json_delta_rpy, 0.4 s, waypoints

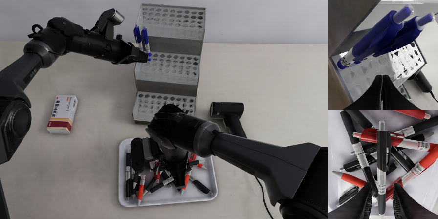R 253 -4 77, 4 -9 -99, 98 19 3, 24. L 502 94 188, 28 -77 -57, -52 -62 58, 0. Camera 12 5 718, 52 4 -85, 4 -100 -2

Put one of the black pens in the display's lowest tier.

{"right": {"position": {"x": -0.7, "y": -2.7, "z": -33.1}, "rotation": {"roll": -1.5, "pitch": 1.0, "yaw": 0.0}, "grip": 0.23}, "left": {"position": {"x": 0.6, "y": 3.6, "z": -28.0}, "rotation": {"roll": -0.1, "pitch": 0.1, "yaw": 0.4}}}
